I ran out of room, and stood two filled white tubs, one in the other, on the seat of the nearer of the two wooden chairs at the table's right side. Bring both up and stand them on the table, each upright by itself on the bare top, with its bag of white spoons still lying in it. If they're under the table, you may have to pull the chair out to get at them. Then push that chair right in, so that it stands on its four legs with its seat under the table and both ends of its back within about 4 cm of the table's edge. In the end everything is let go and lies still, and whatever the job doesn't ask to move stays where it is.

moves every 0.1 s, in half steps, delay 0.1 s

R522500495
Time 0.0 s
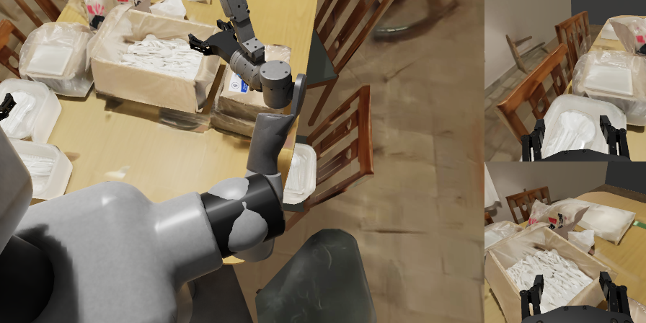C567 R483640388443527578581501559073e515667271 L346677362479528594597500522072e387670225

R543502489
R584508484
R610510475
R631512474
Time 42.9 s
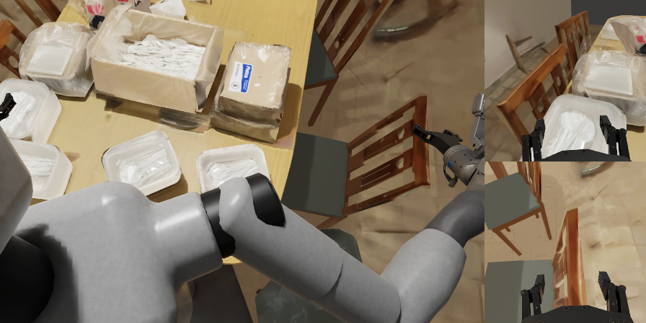C567 R631676345515563576598500480070e562628241 L346677362479528594597500522072e387670225

R503554525
R502548519500498500493
R500540510500498500495
R499534506500500500493
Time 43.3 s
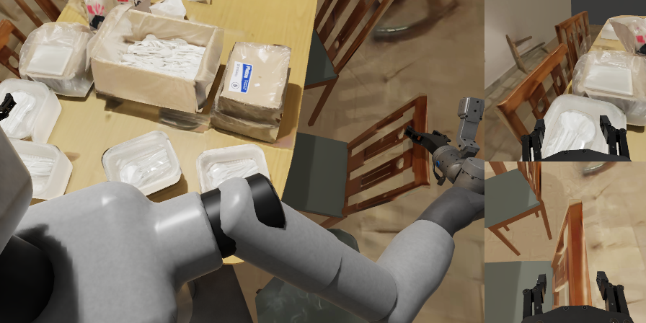C567 R632685349514563577598500482064e563630246 L346677362479528594597500522072e387670225

R499532504500500502495
R502518502500500500460
R500506500500500500460
R500502500500500500460
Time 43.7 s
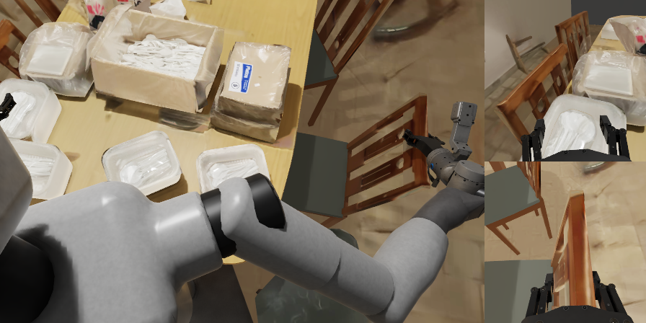C567 R632689349514563576598500482041e562632247 L346677362479528594597500522072e387670225

R498502502500500500460
R498502502500500500460
R498502502500500500460
R494502501
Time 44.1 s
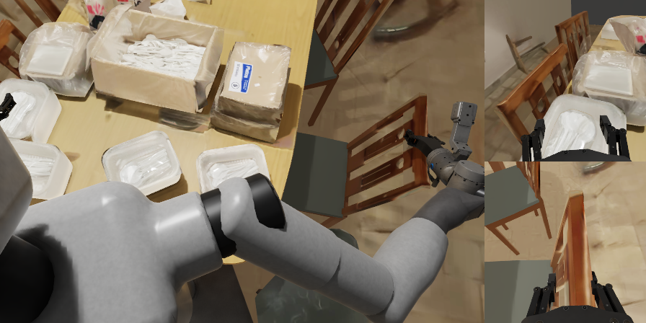C567 R632689349514563576598500482041e562632247 L346677362479528594597500522072e387670225

R489502502
R483502504
R476502505
R470502508
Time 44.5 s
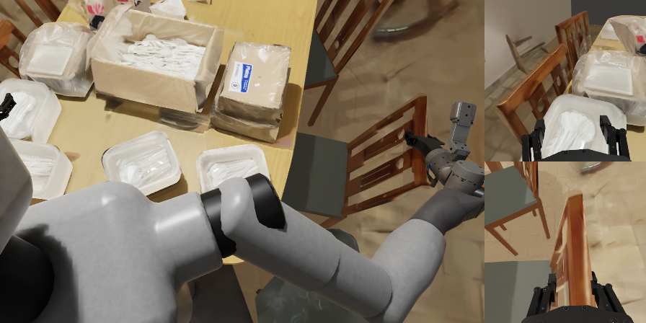C567 R632689349517563576598499480040e561633246 L346677362479528594597500522072e387670225

R465502511
R462502512
R461504512499494504490
R467506509499494504490
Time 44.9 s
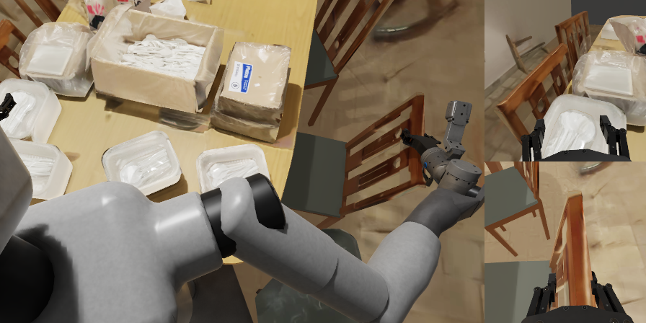C567 R629688349517562576598498480040e560634244 L346677362479528594597500522072e387670225

R474508506499496504490
R479510503
R481510504
R480508506499494504490
